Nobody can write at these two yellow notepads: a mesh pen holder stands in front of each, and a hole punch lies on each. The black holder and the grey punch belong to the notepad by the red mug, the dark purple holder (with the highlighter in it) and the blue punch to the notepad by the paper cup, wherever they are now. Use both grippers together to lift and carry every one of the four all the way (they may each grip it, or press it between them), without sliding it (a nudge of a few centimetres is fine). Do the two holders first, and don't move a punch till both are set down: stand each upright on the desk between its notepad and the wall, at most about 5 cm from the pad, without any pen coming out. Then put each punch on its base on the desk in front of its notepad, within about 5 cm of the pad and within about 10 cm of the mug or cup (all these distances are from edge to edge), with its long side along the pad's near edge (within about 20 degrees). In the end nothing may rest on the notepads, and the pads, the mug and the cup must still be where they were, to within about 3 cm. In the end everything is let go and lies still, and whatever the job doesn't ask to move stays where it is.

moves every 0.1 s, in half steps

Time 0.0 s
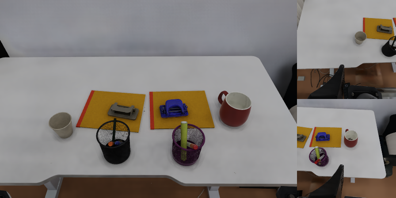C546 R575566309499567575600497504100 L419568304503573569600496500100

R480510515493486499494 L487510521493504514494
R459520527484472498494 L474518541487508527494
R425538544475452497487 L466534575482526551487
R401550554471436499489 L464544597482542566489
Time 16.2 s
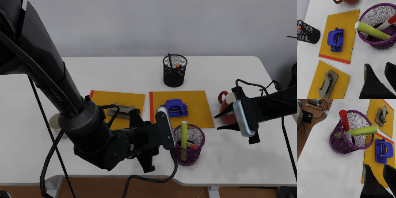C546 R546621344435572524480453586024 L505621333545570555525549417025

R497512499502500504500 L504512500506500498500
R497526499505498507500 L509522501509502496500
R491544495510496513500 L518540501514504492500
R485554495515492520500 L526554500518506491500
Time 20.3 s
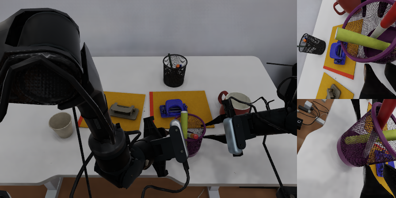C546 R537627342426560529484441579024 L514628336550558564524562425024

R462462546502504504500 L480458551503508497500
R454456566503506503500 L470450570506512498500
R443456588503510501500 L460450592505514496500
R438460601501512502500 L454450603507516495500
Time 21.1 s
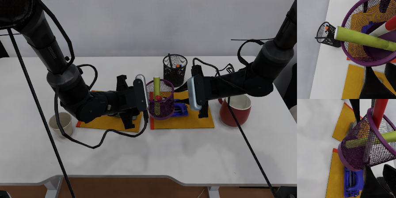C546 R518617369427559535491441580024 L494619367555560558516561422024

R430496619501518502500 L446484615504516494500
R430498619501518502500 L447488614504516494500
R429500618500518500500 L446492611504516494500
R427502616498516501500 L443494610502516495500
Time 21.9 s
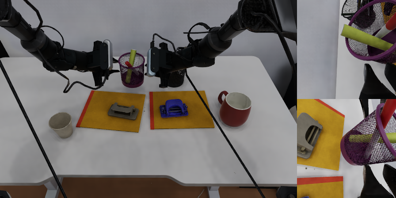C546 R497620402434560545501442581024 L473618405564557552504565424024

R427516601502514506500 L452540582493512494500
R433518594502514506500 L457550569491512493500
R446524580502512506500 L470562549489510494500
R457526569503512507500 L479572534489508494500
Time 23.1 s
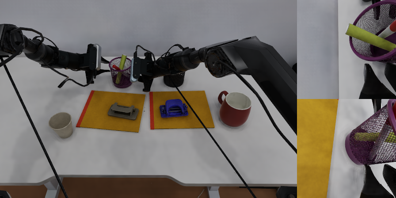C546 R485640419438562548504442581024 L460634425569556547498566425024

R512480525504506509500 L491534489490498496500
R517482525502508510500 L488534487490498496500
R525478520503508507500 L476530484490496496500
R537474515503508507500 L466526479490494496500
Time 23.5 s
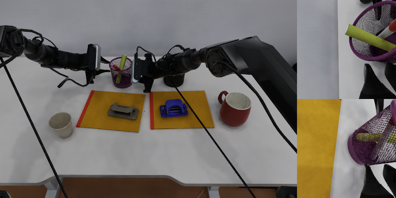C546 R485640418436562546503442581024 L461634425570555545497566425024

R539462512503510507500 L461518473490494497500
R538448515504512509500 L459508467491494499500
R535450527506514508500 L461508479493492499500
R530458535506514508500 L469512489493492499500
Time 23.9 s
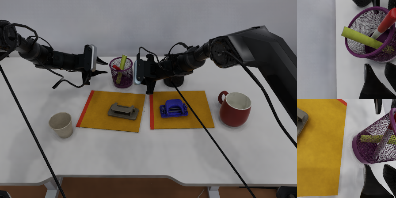C546 R487638413435561545502442582024 L458632421571555543496565424024

R527468539505514507500 L475520493493492499500
R527474539505514507500 L477524492493490499500
R527474539505514507500 L477524492491490499500
R527474539504514505500 L478524494491490499500
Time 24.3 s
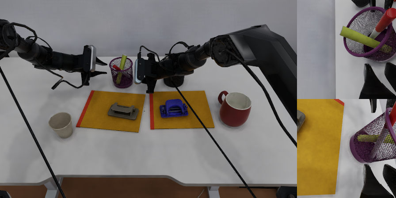C546 R488637414435560546504442581024 L458633420571555543496564423024

R523476534502512506500 L480518498493492499500
R514484523502508504500 L485514500496492500500
R506490515 L491512499496494500500
R501496508 L497512499
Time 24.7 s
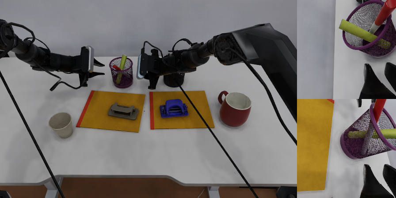C546 R490634418436558549508441580024 L455634420570556545499563422024

L502508499
L502504499
hold
hold
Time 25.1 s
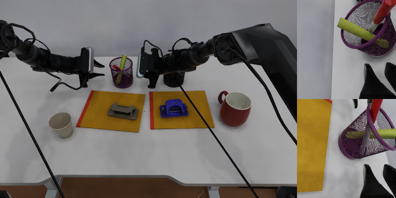C546 R490634418436558550509441580024 L455635420570556544500562422024

hold
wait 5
R509482479486512503500 L489478485490484497500
R517460463474526511500 L480458467478468494500
R523444445457550522507 L473442450465444488507
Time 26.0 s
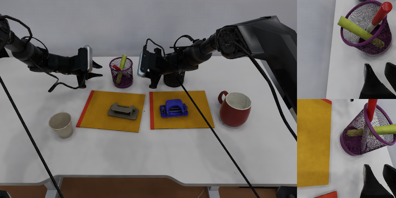C546 R493631415439562550517448584026 L453632416566559547509555417026

R521434440448566532507 L472434449458426487507
R512448439442578539509 L484450450455416484509
R508466445439582542506 L498466453455414484506
R506482450439584542509 L506482456456416483508
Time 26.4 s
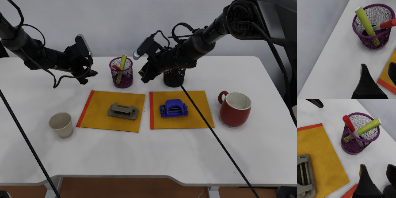C546 R495623406449567554560482578038 L450624409545569557551533421037

R506490452440586544506 L507488458456416483506
R504496453440586544508 L507492460458418481509
R503498454443586545506 L509494459459418480506
R503498455443588545508 L509496459460418477508
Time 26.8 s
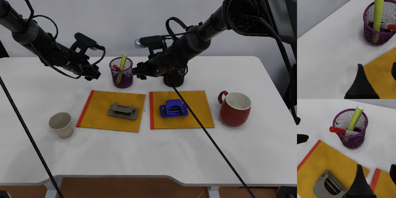C546 R496622399460574554590520539048 L451622403524579557585511449048

R503498455443586545506 L510498457460418475506
R502500456444586547508 L510498457460416471509
R501502454444586547506 L512496461459416469506
R499504455443586545508 L516492465460416467508
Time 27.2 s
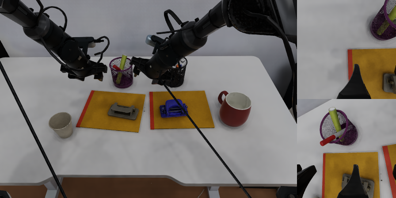C546 R496622393466581548587547483059 L452623396511589545599490495058

R498504453442586543506 L518492465459416463506
R494504455442586543507 L522494463456416462508
R492500458443584545505 L523496462453418459505
R486500460440584544508 L528502463448418458508
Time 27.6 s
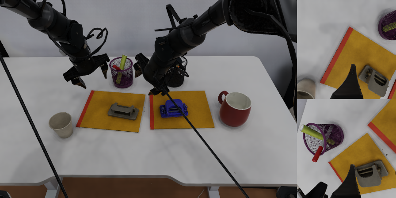C546 R495623386468587537553549431068 L455622391512595528585476546068

R484502461440584544506 L527510461443420456506
R478510462439580540507 L529520460440422458507
R474518463438578538505 L533524459439428456505
R474526468442568532505 L539524463443438461506
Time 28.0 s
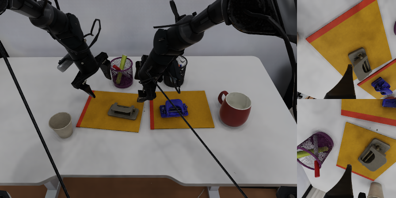C546 R491624380462589524505528404077 L461625386527596506550481585077

R475532469446558526500 L540524466446448464500
R479530474454546521500 L534520473454462471500
R483526479464536517500 L528516478462470477500
R489516485476522510500 L515508485477484486500
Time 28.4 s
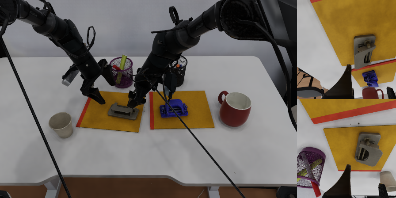C546 R487628377457589514478505402079 L466629382542590491526497596079

R497510493487512505500 L507502491488492492500
R500506496494504502500 L502500495
R503506497
R503506497
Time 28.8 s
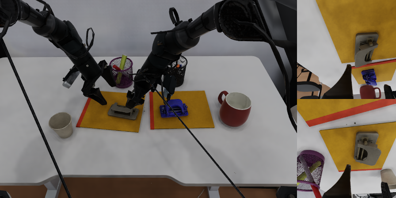C546 R486628376456589513475502403079 L466629382544589490524499597079

R503506497
R503506497
R503504497
R503504497
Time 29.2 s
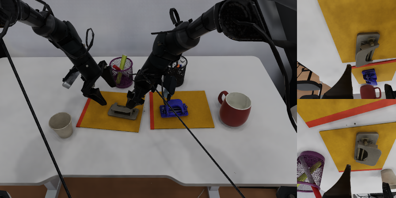C546 R486628376455589513475501403079 L466629381544589489524500597079

R503502497
R501502497
R501502497
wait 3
R497524499 L504522500
R494548500497498499500 L509544501
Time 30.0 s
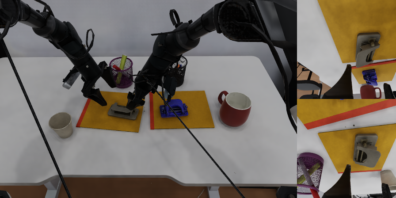C546 R487631375456589511475500403079 L467630381545589488524501597079

R491568504498498496500 L510566503
R487572510500498496500 L507576506503498501500
R486560512503500497494 L505570507504498500494
R487550516505500496494 L505560507504498500494
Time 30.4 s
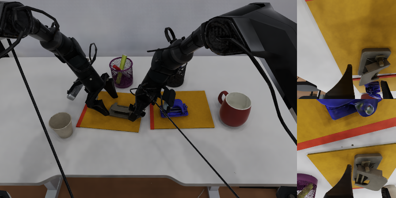C546 R487642375459591507476497403077 L467641380545589488523502597077

R486534514507500497495 L506544508504500500494
R486524514507500497500 L506532508
R488512513508500499488 L505520507505500502488
R489506515506500500489 L504512505505500502489
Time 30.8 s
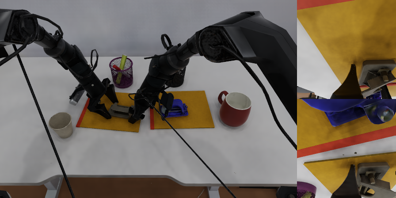C546 R486648376460591508475498403064 L467647381545589489522501598064

R491506510506500500479 L504508505504500500479
R493506505504500500484 L504508500503502501484
R494506502504498498473 L504508498501502502473
R494504502502498499476 L504506498501502502476
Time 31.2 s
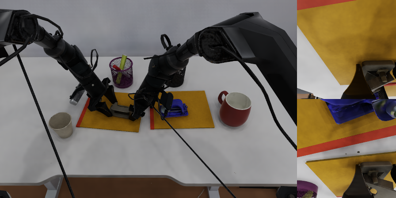C546 R486648376460591509475499403050 L467647382545589490522500598051

R494502502502498499460 L504504498501502502460
R494500502504498500460 L504502498501502502460
R494492502504500500460 L504496498501502502460
R494488500 L504490498
R496476500503498503490 L503476497
